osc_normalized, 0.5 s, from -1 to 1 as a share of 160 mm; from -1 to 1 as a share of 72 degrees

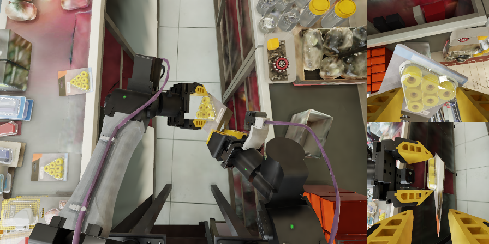R 343 -71 189, 62 50 -60, 6 -80 -60, 38. L 414 -29 149, 5 -81 -58, 99 -4 13, 60. Camera 306 -2 697, 13 4 -99, 1 -100 -4

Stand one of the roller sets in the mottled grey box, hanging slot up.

[-0.002, 0.003, -0.003, -0.002, 0.003, 0.000, 0.29, 0.000, 0.000, 0.000, 0.000, 0.000, 0.000, -0.06]
